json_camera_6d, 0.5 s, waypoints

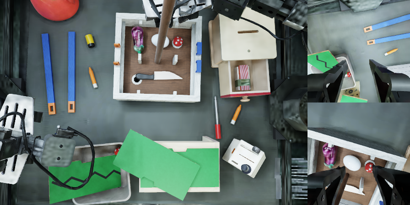R 41 -204 568, -13 1 99, 96 -23 13, 48. L -254 62 485, -3 3 100, 18 -98 4, 42. Camera 701, 3 -3 -100
{"right": {"position": [0.041, -0.204, 0.568], "rotation": [-0.235, -0.972, -0.015, 0.964, -0.235, 0.126], "gripper": 0.048}, "left": {"position": [-0.254, 0.062, 0.485], "rotation": [-0.984, -0.179, -0.026, 0.178, -0.983, 0.040], "gripper": 0.042}}

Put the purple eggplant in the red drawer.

{"right": {"position": [-0.008, -0.200, 0.572], "rotation": [-0.065, -0.998, -0.005, 0.981, -0.065, 0.180], "gripper": 0.047}, "left": {"position": [-0.254, 0.063, 0.485], "rotation": [-0.983, -0.180, -0.026, 0.179, -0.983, 0.040], "gripper": 0.042}}
